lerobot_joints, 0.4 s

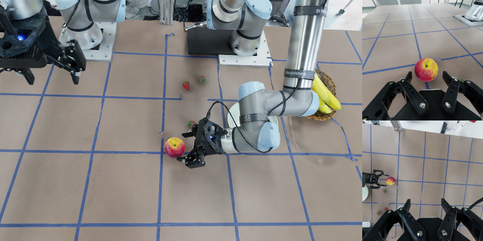R joints 93 -85 80 -89 -94 -3, 537 -235 377, 5 -5 -100, 10 -99 5, 88. L joints -88 -122 -105 -58 43 110, 549 63 50, -15 -74 -65, -98 20 1, 87. Camera 869 13 802, -49 6 -87, 1 100 6
{"right_j1.pos": 92.5, "right_j2.pos": -85.4, "right_j3.pos": 79.8, "right_j4.pos": -88.5, "right_j5.pos": -93.5, "right_j6.pos": -2.9, "right_grip.pos": 100, "left_j1.pos": -88.2, "left_j2.pos": -122.0, "left_j3.pos": -105.1, "left_j4.pos": -58.2, "left_j5.pos": 42.5, "left_j6.pos": 110.1, "left_grip.pos": 99}

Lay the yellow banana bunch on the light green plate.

{"right_j1.pos": 92.5, "right_j2.pos": -85.4, "right_j3.pos": 79.8, "right_j4.pos": -88.5, "right_j5.pos": -93.5, "right_j6.pos": -2.9, "right_grip.pos": 100, "left_j1.pos": -87.1, "left_j2.pos": -119.2, "left_j3.pos": -104.0, "left_j4.pos": -62.9, "left_j5.pos": 42.8, "left_j6.pos": 111.5, "left_grip.pos": 100}
